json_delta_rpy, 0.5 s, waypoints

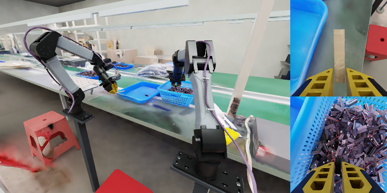R 497 -73 114, 49 19 -85, 35 -94 0, 8. L 209 236 98, 14 -58 -80, -97 -25 1, 15. Camera -337 -324 397, 78 47 -40, 52 -86 0

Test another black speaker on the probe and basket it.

{"right": {"position": {"x": 21.9, "y": -5.1, "z": -43.7}, "rotation": {"roll": 0.0, "pitch": -0.7, "yaw": -1.5}, "grip": 0.04}, "left": {"position": {"x": 0.1, "y": -0.1, "z": 0.0}, "grip": 0.00}}
